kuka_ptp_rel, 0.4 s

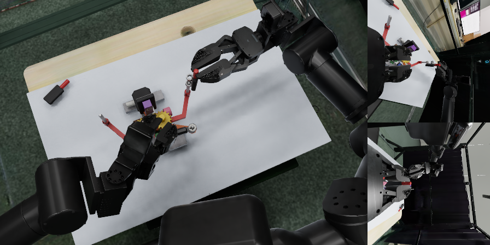R joints -39 -51 37 -82 -62 -1 82, 446 -141 249, -14 99 6, 99 14 -2, 12. L joints -65 56 -61 -144 107 44 45, 365 -12 214, 53 -61 -59, -77 -64 -2, 15. Camera 131 40 1046, 25 -12 -96, -39 -92 1

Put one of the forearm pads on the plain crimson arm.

R: PTP_REL {A1 0.70, A2 0.47, A3 0.32, A4 0.78, A5 0.58, A6 -0.75, A7 -0.16}
R: GRIP(0.0)
L: GRIP(15.6)
